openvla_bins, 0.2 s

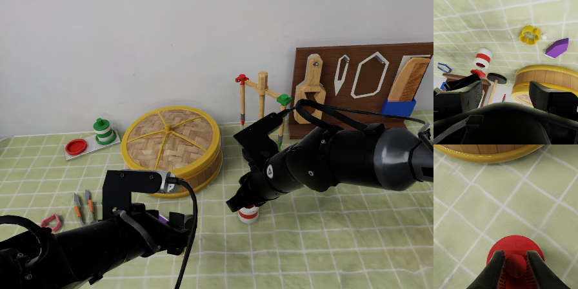R 58 82 559, -28 32 90, 79 -46 41, 13. L -71 117 483, 46 0 89, -89 0 46, 66. Camera 539, -7 -71 -70

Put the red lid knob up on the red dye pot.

128 130 131 129 128 125 0 128 128 128 128 128 128 169
